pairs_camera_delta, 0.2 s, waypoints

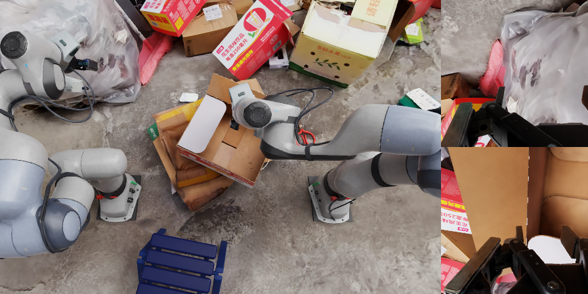R 68 -140 1035, -8 -17 98, -43 90 12, 50. L -509 -292 1010, 0 -12 99, -100 -2 0, 87. Camera 1228, 0 -38 -92

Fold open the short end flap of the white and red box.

R: position x=-20 y=+66 z=+7 rotation rx=-10.0 ry=-21.7 rz=+4.2 grip=+1 | L: position x=+0 y=+0 z=+0 grip=+1
